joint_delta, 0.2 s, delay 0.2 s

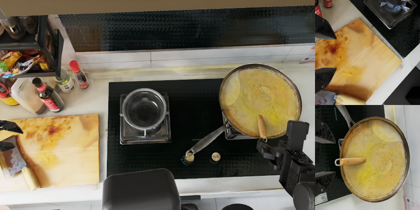R joints 141 -21 -121 -157 -127 11 -8, 260 -426 285, 56 -11 -82, -16 -99 2, 54. L joints -20 93 -29 -80 17 -58 -71, 338 437 220, 6 -48 -87, -74 56 -36, 54. Camera 36 -35 1211, 38 -3 -93, -5 -100 1

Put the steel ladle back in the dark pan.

done
